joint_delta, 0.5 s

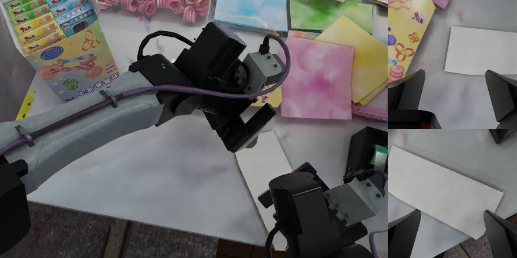R joints 35 88 51 -24 29 63, 312 -159 70, 63 -16 -76, -50 -83 -24, 87. L joints -31 127 105 -28 22 7, 438 -26 90, 30 -62 -72, -76 -61 21, 87. Camera 157 -16 697, 37 11 -92, 28 -96 0

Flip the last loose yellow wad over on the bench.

R537463475449569612500 L485579582472546543500
